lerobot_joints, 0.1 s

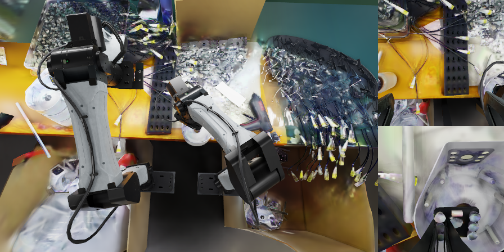R joints 35 85 57 -57 4 62, 224 -10 83, 12 -2 -99, -47 -88 -4, 10. L joints 12 76 97 -84 6 10, 271 189 305, 45 -1 -89, 0 -100 1, 98. Camera -39 -12 829, 31 1 -95, 4 -100 0
{"right_j1.pos": 34.7, "right_j2.pos": 85.2, "right_j3.pos": 57.0, "right_j4.pos": -56.8, "right_j5.pos": 4.5, "right_j6.pos": 62.5, "right_grip.pos": 10, "left_j1.pos": 12.0, "left_j2.pos": 76.4, "left_j3.pos": 97.2, "left_j4.pos": -84.5, "left_j5.pos": 5.8, "left_j6.pos": 10.3, "left_grip.pos": 100}

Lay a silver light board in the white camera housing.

{"right_j1.pos": 34.8, "right_j2.pos": 87.4, "right_j3.pos": 53.8, "right_j4.pos": -55.0, "right_j5.pos": 4.3, "right_j6.pos": 62.5, "right_grip.pos": 0, "left_j1.pos": 12.0, "left_j2.pos": 76.4, "left_j3.pos": 97.2, "left_j4.pos": -84.5, "left_j5.pos": 5.8, "left_j6.pos": 10.3, "left_grip.pos": 100}
